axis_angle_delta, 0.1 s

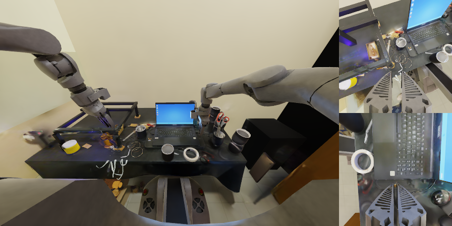R 358 -217 72, -5 0 -100, 100 -1 -5, 10. L 218 376 262, 24 -9 -97, -38 -93 0, 33. Base. Camera -236 26 613, 86 0 -51, 0 -100 -1

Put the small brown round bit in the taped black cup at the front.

right position: -1.3 1.3 2.1; rotation: -0.12 0.58 -0.81 1.0; gripper: 0.7
left position: 0.0 0.0 0.0; gripper: 3.3
base: 0.0 0.0 0.0
